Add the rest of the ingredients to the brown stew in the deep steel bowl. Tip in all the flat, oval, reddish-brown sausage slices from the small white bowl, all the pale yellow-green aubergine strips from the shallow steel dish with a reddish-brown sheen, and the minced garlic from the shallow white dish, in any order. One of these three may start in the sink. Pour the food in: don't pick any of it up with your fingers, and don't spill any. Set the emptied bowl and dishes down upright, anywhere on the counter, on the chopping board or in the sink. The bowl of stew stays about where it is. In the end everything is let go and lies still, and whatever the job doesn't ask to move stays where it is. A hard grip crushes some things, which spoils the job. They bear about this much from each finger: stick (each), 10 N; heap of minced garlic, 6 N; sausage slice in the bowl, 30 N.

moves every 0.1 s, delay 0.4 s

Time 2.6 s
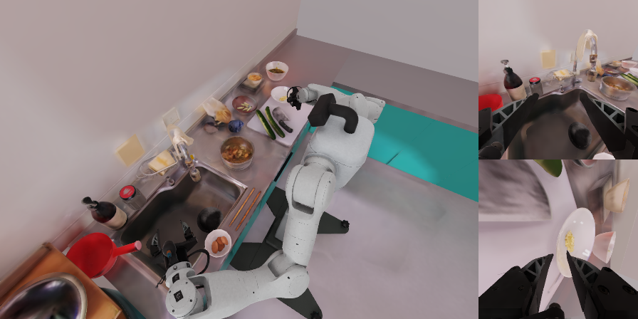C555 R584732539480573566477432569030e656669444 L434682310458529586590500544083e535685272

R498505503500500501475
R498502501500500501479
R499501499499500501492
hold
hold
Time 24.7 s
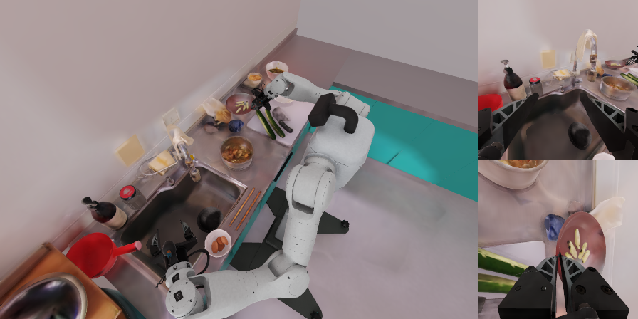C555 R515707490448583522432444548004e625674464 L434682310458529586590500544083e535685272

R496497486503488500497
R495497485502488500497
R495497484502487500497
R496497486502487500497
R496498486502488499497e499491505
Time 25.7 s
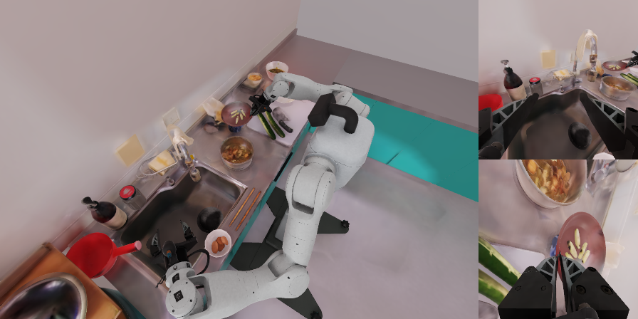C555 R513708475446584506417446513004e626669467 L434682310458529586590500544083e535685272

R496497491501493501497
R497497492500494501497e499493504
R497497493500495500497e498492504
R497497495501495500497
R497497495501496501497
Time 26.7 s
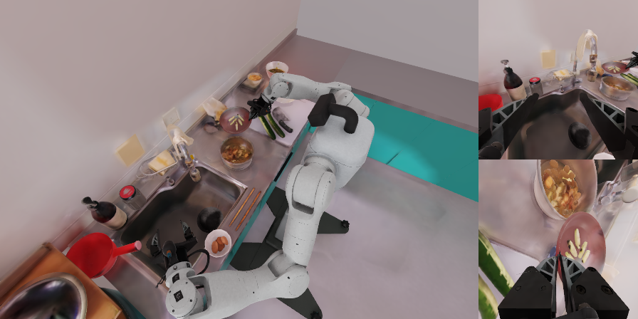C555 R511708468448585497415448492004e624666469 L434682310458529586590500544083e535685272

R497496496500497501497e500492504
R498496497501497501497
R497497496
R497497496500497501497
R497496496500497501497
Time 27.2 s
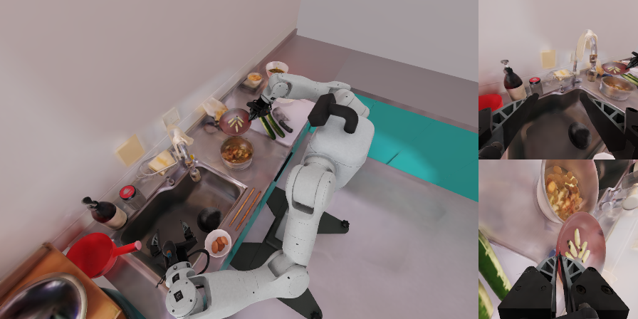C555 R511708466449586495415449487004e623666470 L434682310458529586590500544083e535685272

R498496498
R498497497500498501497
R498497496500497501497
R497497496500497501497e499494503
R497497496500497501497e499493503
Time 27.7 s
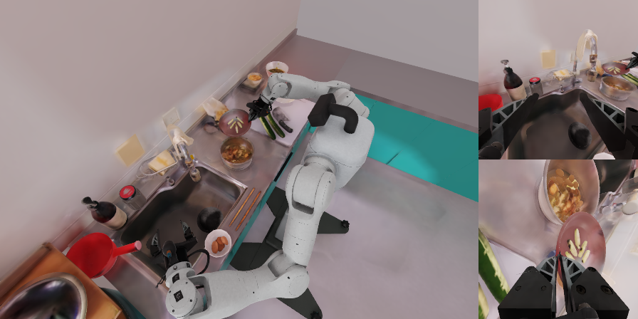C555 R511708465449586494416449483004e622665470 L434682310458529586590500544083e535685272

R498496498
R498496498
R498496499
R499496499
R499496499
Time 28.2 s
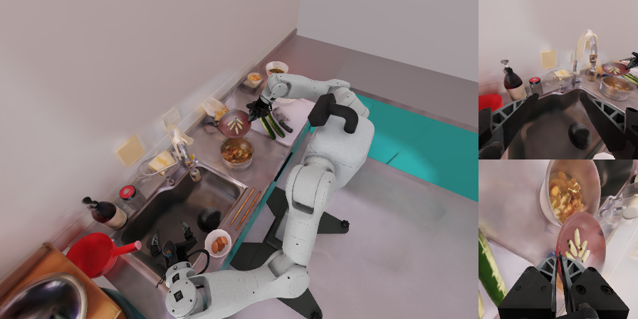C555 R510709464450586492416449479004e622664471 L434682310458529586590500544083e535685272

R498496498
R498497499
R499498499
hold
hold
hold
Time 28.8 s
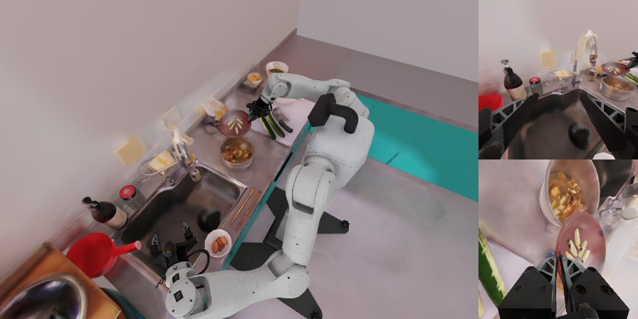C555 R510708464450586492416449479004e622663471 L434682310458529586590500544083e535685272

hold
R499500500502500501497
R497499500503500503497
R495499501507498505497
R493498501510496507497
R492498499512494507497
R491499498514492506497
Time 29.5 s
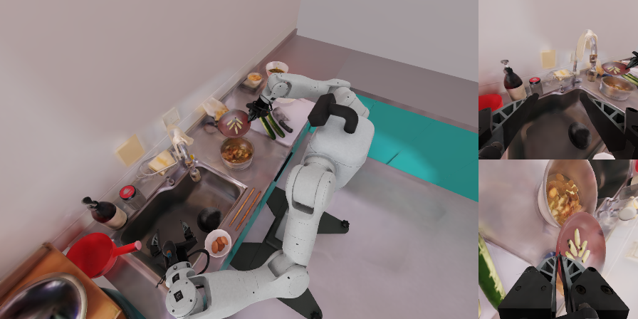C555 R509707463448585492418448479004e622663471 L434682310458529586590500544083e535685272

R491499495516491505497
R491499493516491504497
R491498491515490505497
R490497492515490506497
R493499491515490506497
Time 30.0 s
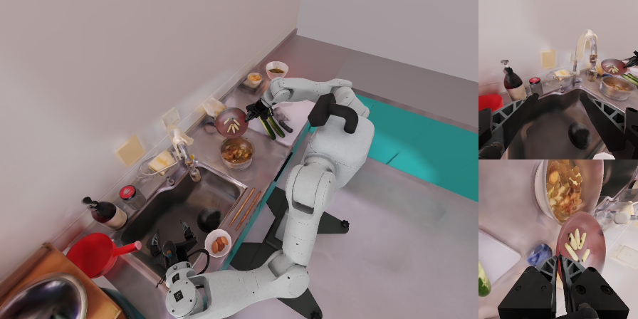C555 R505706463439579504427445460004e624663470 L434682310458529586590500544083e535685272

R494499490514491506497
R496498491514491506497
R496497491514491507497
R497497490514491507497
R497496490513491507497
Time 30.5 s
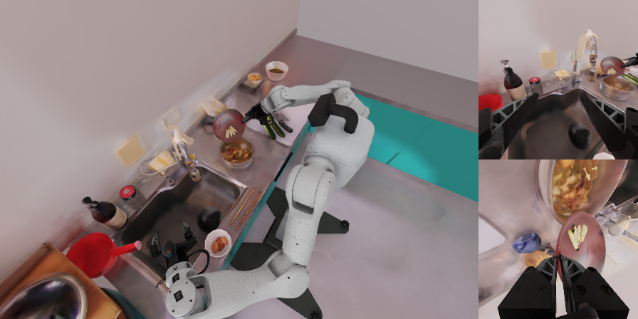C555 R500704460430570514441454434004e624664470 L434682310458529586590500544083e535685272

R498495490513491508497
R499495491513491509497
R501497489512491509497
R501497490512491509497
R502497489512491509497
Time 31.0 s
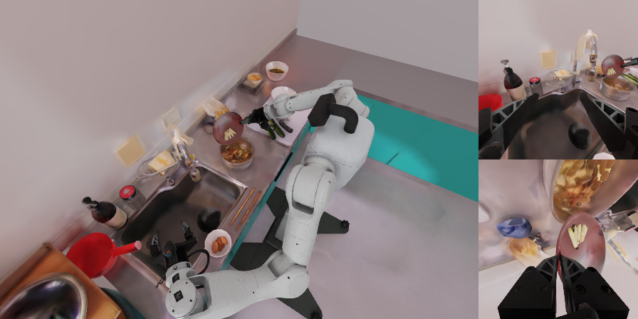C555 R498701456419555517459467415004e627663469 L434682310458529586590500544083e535685272

R503497490512491510497
R504499490511490511497
R505501492511491510497
R506503493510492510497
R506502492509492511497
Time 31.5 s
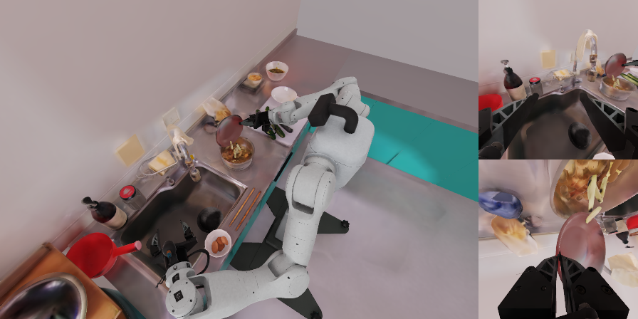C555 R497698451408536514479482404004e632659469 L434682310458529586590500544083e535685272

R505504496506495506497
R504504497504496504497
R503500496506495507497
R503502497504496504497
R502502497
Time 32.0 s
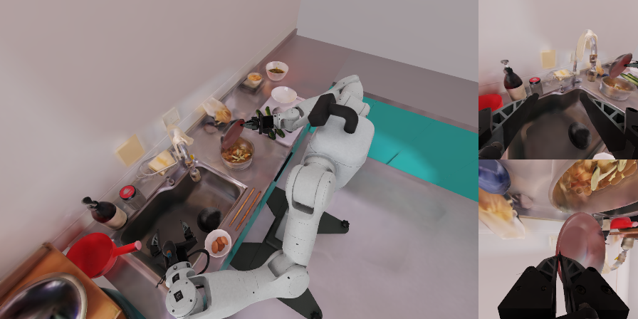C555 R499697447401516503496498400004e635657468 L434682310458529586590500544083e535685272

R501495498498499498497
R501491499496500494497
R500485499495500492497
R499482498494499492497
R499485498495499494497
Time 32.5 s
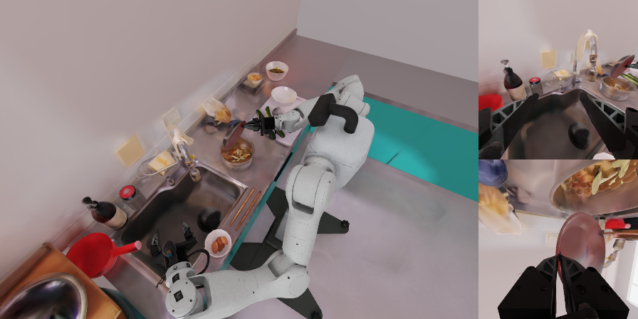C555 R500697446401511499502502400004e636657468 L434682310458529586590500544083e535685272

R499489499497499497497
R499494498
R499496499
hold
hold
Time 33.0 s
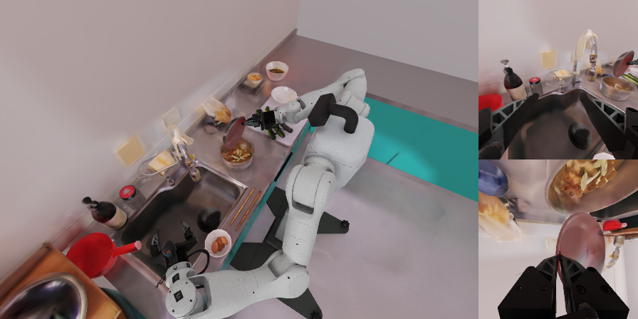C555 R501692446403525497501492400004e637650469 L434682310458529586590500544083e535685272

hold
R498497504499502501497e499502500
R492492515496506503497e497506500
R484487531492511506497e494513500
R479482549487517509497e491518500
R478479566483523512497e489523499
R482480579479527513497e486526498
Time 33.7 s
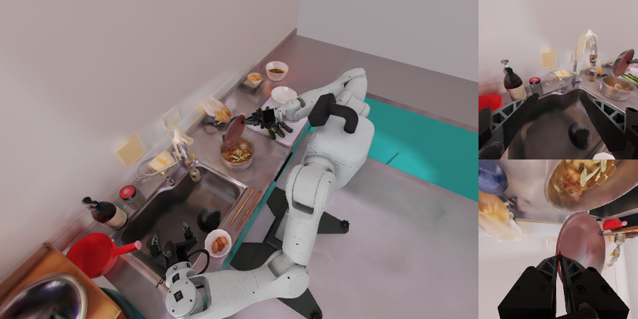C555 R500690447403524498500490401004e637650469 L434682310458529586590500544083e535685272

R489485589475530513497e484529496
R498494595471533514497e482531495
R509509596467535514497e480531493
R519526590464535512497e479531491
R526541578461535511497e478530489
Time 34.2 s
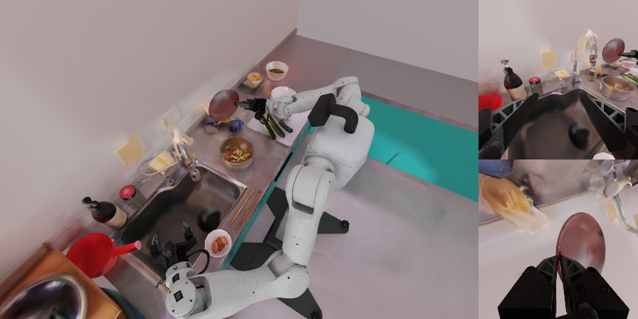C555 R491681479405510531468457416004e631661468 L434682310458529586590500544083e535685272

R530556560459534511497e477529487
R530566539458531510497e478527486
R527570519459527508497e479523486
R522568503462523507497e481520487
R515561490465519506497e483517487
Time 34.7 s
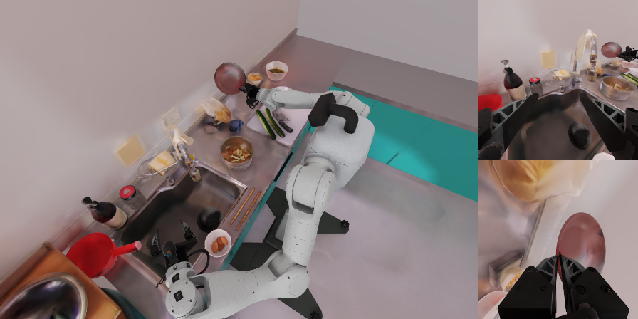C555 R500694523437528573451413492004e621676464 L434682310458529586590500544083e535685272

R510550484471515504497e485513489
R506536484479511503497e489509492
R502520489487506502497e493505495
R501508496495502500497e497502498
hold
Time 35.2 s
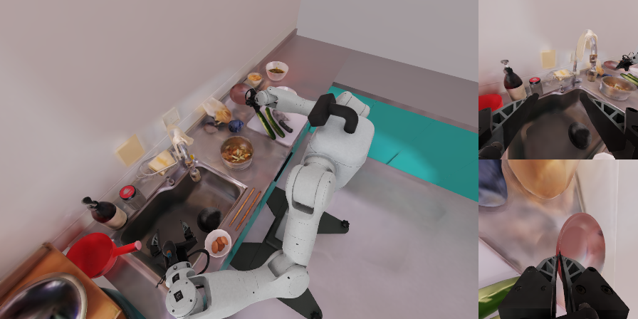C555 R511728526461571559477430568004e611687458 L434682310458529586590500544083e535685272

hold
hold
hold
hold
hold
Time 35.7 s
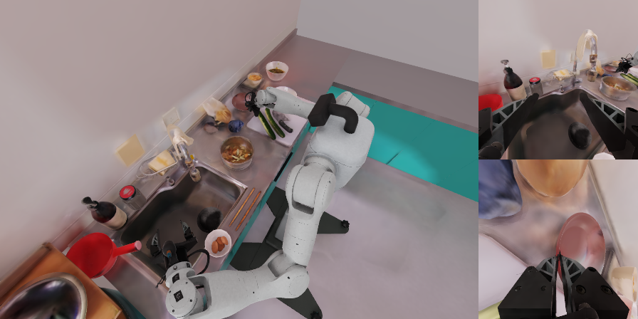C555 R512736522463579550484442580004e608689456 L434682310458529586590500544083e535685272

hold
R500506500
R500512500500500501497
R501514500
R502511500
R500508499
R499506499e498507492
R500505499e498507492
R501503500499500501519
R502503500500500500519
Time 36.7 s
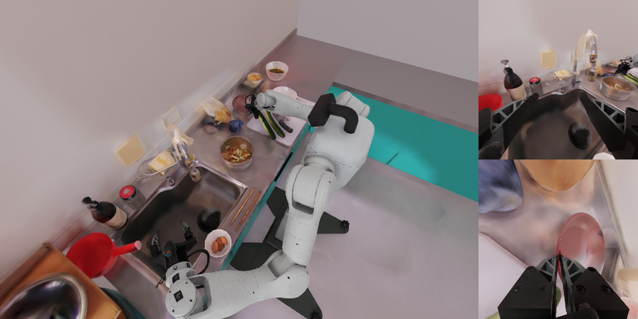C555 R513740523463578550484441579004e608691454 L434682310458529586590500544083e535685272

R502503499500500500513
R501502499
hold
hold
hold
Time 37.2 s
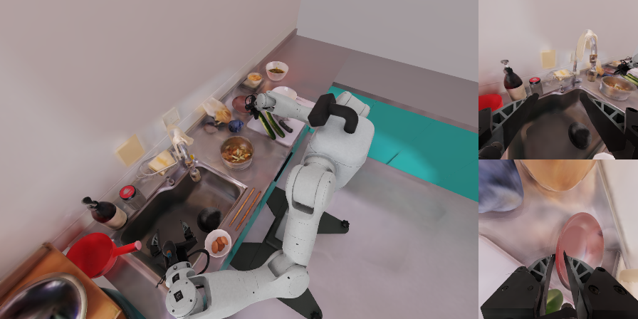C555 R512742523462578550484441580020e607693452 L434682310458529586590500544083e535685272

R502496496500500500505
R505491494500500500505
R507488494
R507488494
R511480488500500500505
R515472483500500500505
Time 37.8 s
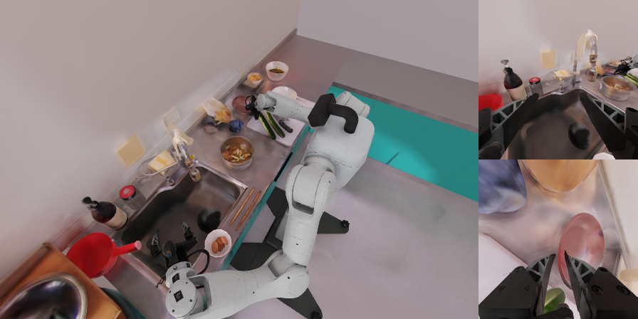C555 R513741521462578550484442580024e608693452 L434682310458529586590500544083e535685272

R512474485e514500497
R509481488e507504494
R505491493
R502497499
hold
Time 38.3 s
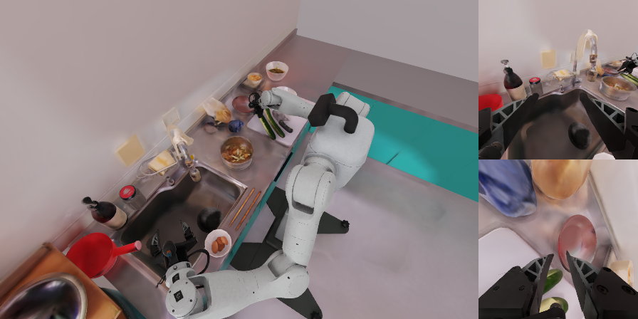C555 R518731515462578550485442580030e615691453 L434682310458529586590500544083e535685272

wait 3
L502505499498500501500e503500499
L510517497492501503500e512499496
L520533493484503505500e524497492
L532545488478505506500e534494489
L542551483474508507500e543489486
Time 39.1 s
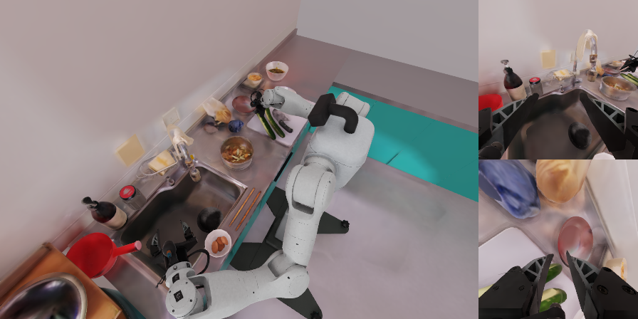C555 R519727513462578550484442580030e617692451 L434682310458529586590500544083e537684271

L552553480471512507500e549482485
L560550478469515507500e551475485
L564543478470518506500e551468486
L565534479473520504500e546463488
L562526481476521502500e539462491
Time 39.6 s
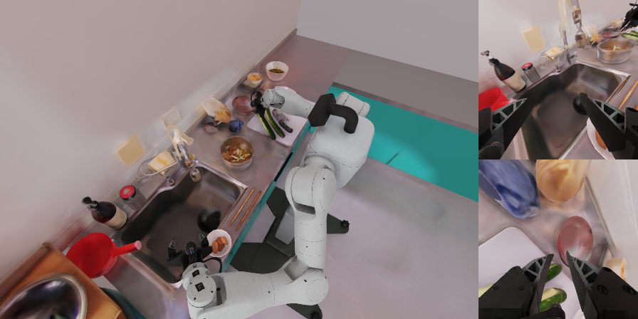C555 R519727513462578550484442580030e617692451 L448701305461552576592527529083e550681267

L555518483481519500500e532464494
L543512488486515499500e523471496
L527507492491509499500e514481499
L512502497497503499500e506492500
L503500498
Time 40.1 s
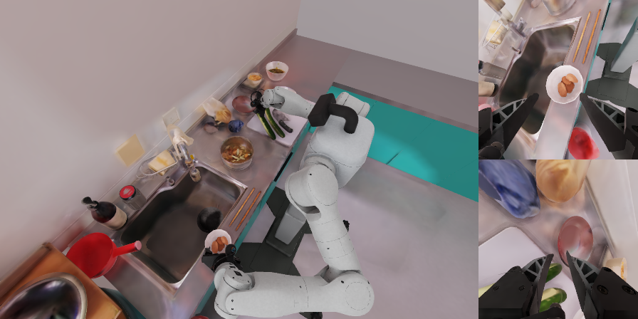C555 R519727513462578550484442580030e617692451 L478718295476580554589541478083e572666261

hold
hold
hold
L500508504500500500478
L499516509500500500478
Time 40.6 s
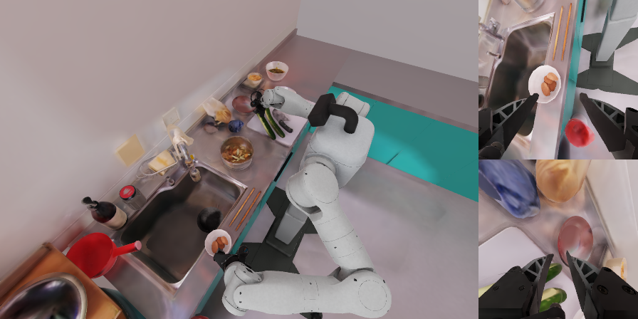C555 R519727513462578550484442580030e617692451 L487720292483586548586537464083e577659260

L499519513500500500467
L498518514500500500477
L498518514501500500482
L498518514501500501492
L497518512500500500492
L496519512500500500495
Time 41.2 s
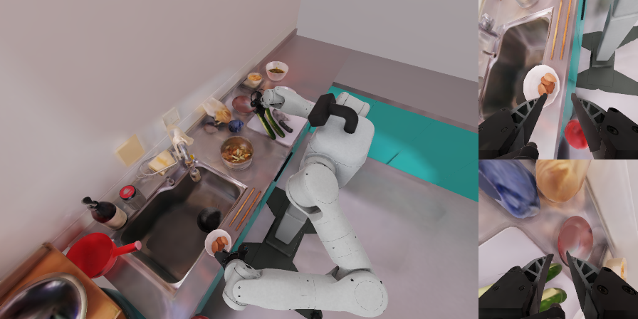C555 R519727513462578550484442580030e617692451 L487727295483586547586537464046e577661260

L495514510501501500489
L497510508501501500491
L497504504500500501476
L498501502500500500480
L499500501500500500493
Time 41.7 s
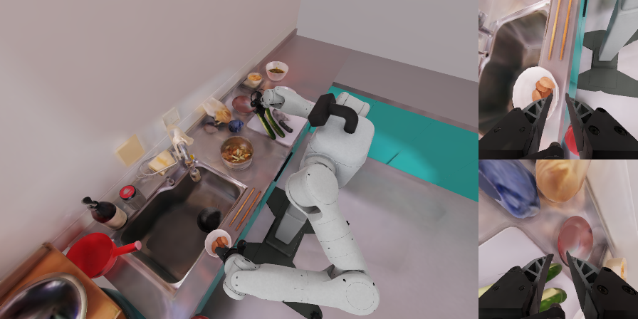C555 R519727513462578550484442580030e617692451 L486736301483586548586537464027e575665261

hold
L499499501
L499499501
L499496502
L499492503
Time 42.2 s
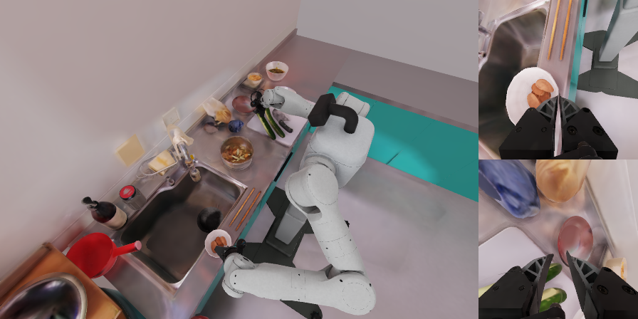C555 R519727513462578550484442580030e617692451 L486738302483586548586537464003e574666262

L500486508
L501482512
L501480521
L501480526
L502479531
L502479532e492492494
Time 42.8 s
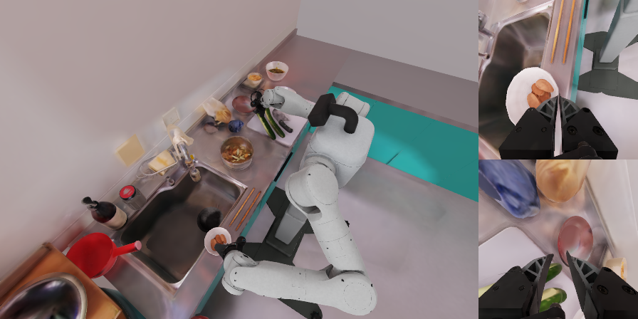C555 R519727513462578550484442580030e617692451 L486734305483586548586537465003e574666261

L501481529e491491493
L502484524
L501489517
L500493512
L500497505
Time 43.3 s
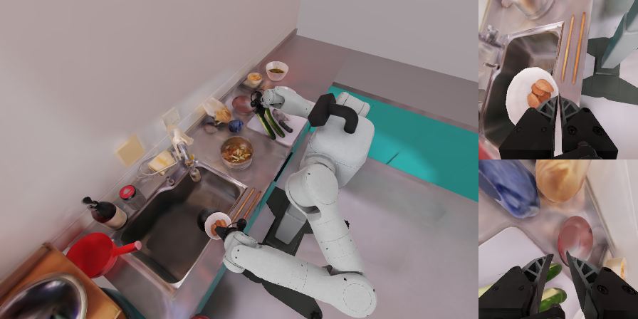C555 R519727513462578550484442580030e617692451 L486724319482586548586537465003e572664260

L501499502
hold
hold
L500500502e500501500
L500500507502501500498e498504501
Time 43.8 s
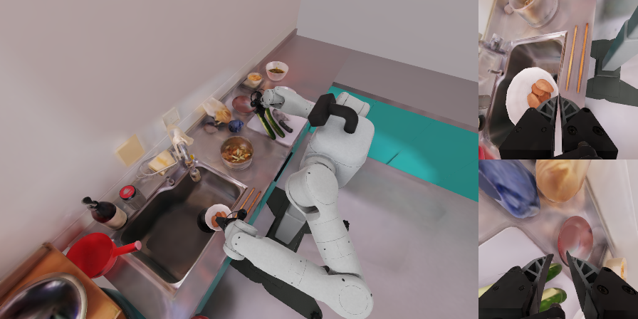C555 R519727513462578550484442580030e617692451 L487720325482586548586537465003e569664259

L499501513504501500498e495509503
L497501520505501499498e492514504
L496501526507501499498e488518505
L495500533508503499498e484520507
L495498538509504499498e480523509
L496496544510505499498e477525511
L497494549510506498498e473526513
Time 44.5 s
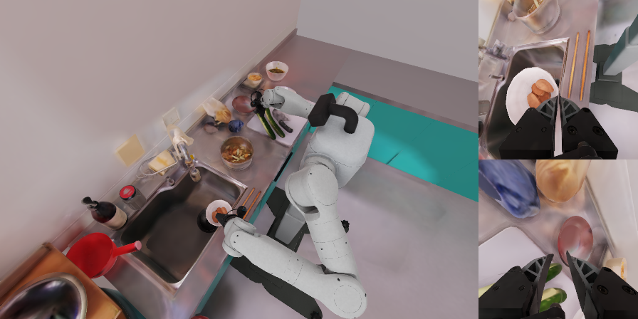C555 R519727513462578550484442580030e617692451 L487721331485583553586538465003e567668260

L497492552510507498498e469526515
L498488555509509499498e466524517
L501486556509510500498e463522519
L503484557508511500498e461519521
L505483556506512500498e457516523
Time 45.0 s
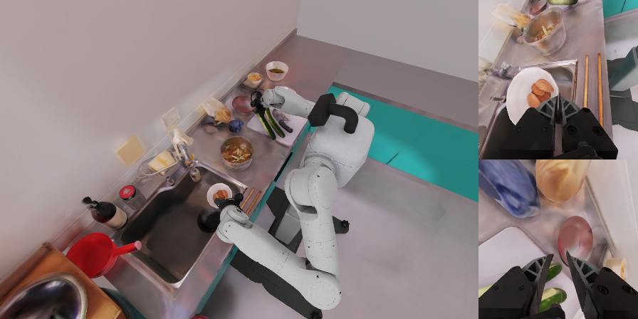C555 R519727513462578550484442580030e617692451 L486720353493574567585540465003e556679266

L506481554505513502498e455511524
L508481551503513503498e454507525
L509482547501514503498e453502525
L509483542500514505498e453496525
L508485536498513506498e455491524
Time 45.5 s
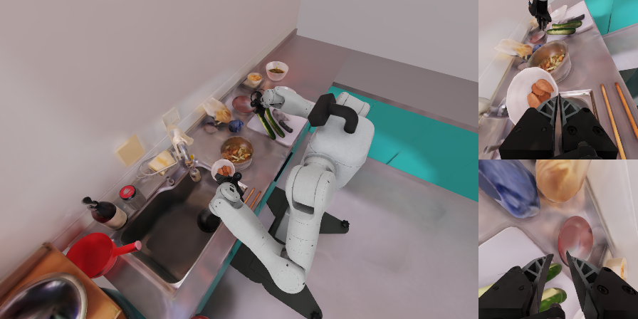C555 R519727513462578550484442580030e617692451 L490713381509565576578543454003e537689276

L507489531496512506498e456487524
L504491525494511507498e458482523
L501493520493509508498e460478521
L497495515492508509498e463475519
L492497510491507510498e467472517
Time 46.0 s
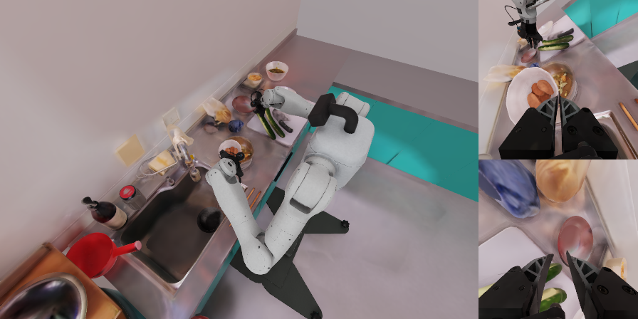C555 R519727513462578550484442580030e617692451 L496707402523566571562546437003e515688288

L488498506491505510498e470470515
L484498502491503510498e474469512
L481499498490502510498e478469510
L478498496491501510498e481470509
L476497495492499510498e484471506
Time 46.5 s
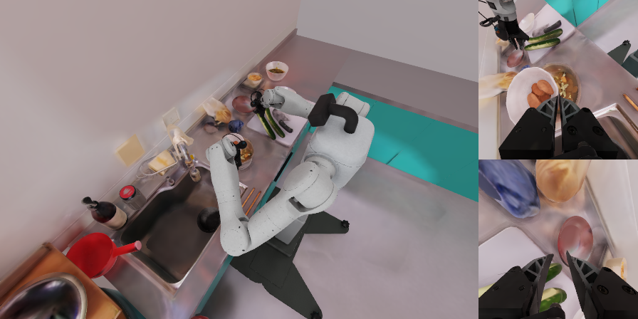C555 R519727513462578550485442580030e617692451 L497706410523579557545543422003e497677298

L475497493492498509498e487472505
L475497492493498508498e490475504
L477496492494498508498e492478502
L480496492495498506498e494481501
L483495493496498505498e496485501
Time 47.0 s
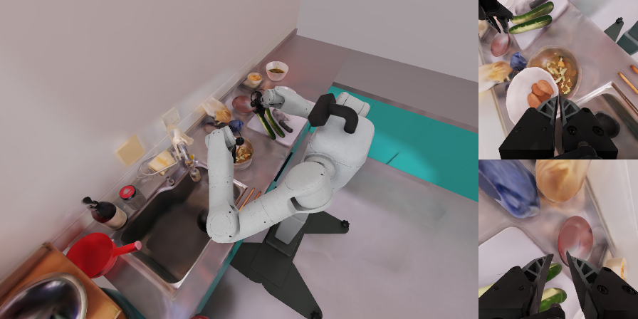C555 R519727513462578550485442580030e617692451 L488707408511590542537536414003e487662303

L486496494497498504498e497489500
L491498497498499503498e498493500
L495499499e499497500
L497499500
L498499500
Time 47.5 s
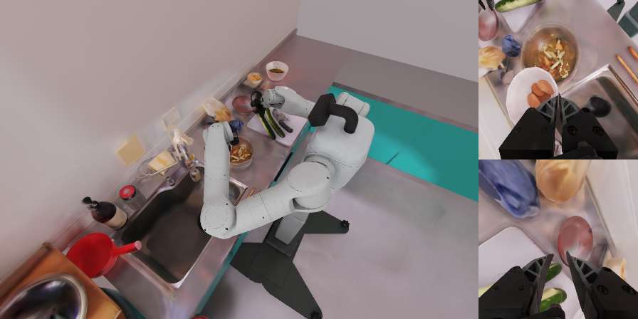C555 R519727513462578550485442580030e617692451 L479705404500594533536531412003e484653304

L498499500
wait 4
L499500501500501501498
L498501502499502503498
L498502505497505507498
L497503507496507510498e494485512
L497502509495510512498e493481515
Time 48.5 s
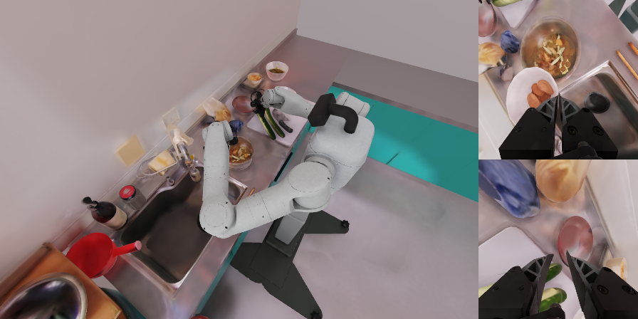C555 R519727513462578550485442580030e617692451 L477705404498595532536531412003e483651305

L495501509495511515498
L497501510495512516498
L499504509495512515498
L500504510496512515498e496484515
L501504510497512515498e497481514
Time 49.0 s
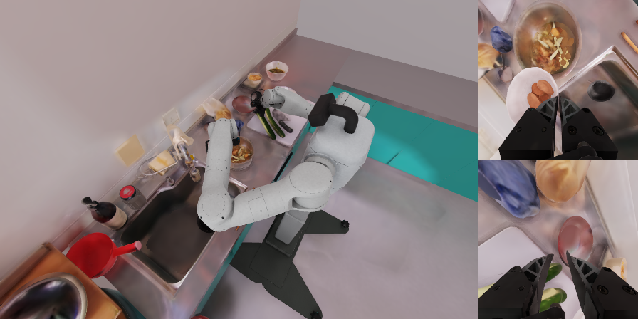C555 R519727513462578550485442580030e617692451 L475706406485595527521530407003e481646310

L499501510498512516498
L500501510498512515498
L503503509498512515498
L504503510499512516498e499488513
L505502509500512515498e499486512
